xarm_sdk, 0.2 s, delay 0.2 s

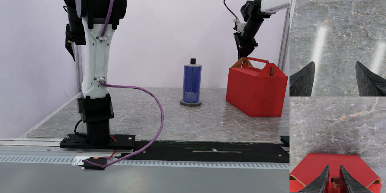R 511 -257 203, 65 5 -76, 8 -100 1, 10. L 259 424 228, 62 17 -77, 25 -97 -1, 44. Camera -551 157 300, 96 4 -26, 4 -100 0
right.set_servo_cartesian([511.0, -256.6, 203.5, 179.5, -40.8, 4.8])
right.set_gripper_position(101)
left.set_servo_cartesian([258.6, 424.2, 227.8, -179.4, -39.6, 14.2])
left.set_gripper_position(432)

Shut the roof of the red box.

right.set_servo_cartesian([488.0, -258.7, 212.6, 179.5, -39.8, 4.8])
right.set_gripper_position(95)
left.set_servo_cartesian([258.6, 424.1, 227.8, -179.6, -39.6, 14.3])
left.set_gripper_position(438)
